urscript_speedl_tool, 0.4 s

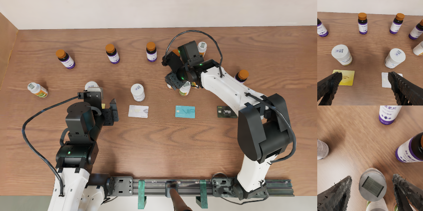R 46 705 378, -40 84 36, 68 1 73, 63. L -209 614 226, 1 58 81, 100 0 -1, 69. Camera 788, -2 94 33, 100 2 0

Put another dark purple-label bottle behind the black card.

speedl(in_tool([0.124, 0.014, -0.024, -0.22, 0.29, 0.30]), a=5) # right
rq_move(84) # right
speedl(in_tool([0.000, 0.000, 0.000, 0.00, 0.00, 0.00]), a=5) # left
rq_move(66) # left
